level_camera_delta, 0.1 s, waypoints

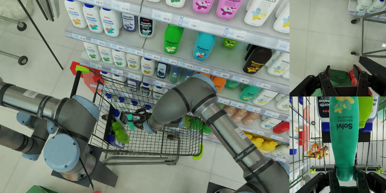R -88 1423 452, -97 18 13, -14 0 -99, 39. L -596 1463 384, 0 100 4, 99 0 -14, 62. Camera 1022, 0 92 38, 100 0 0

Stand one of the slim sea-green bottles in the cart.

R491517505500500500462 L499500500
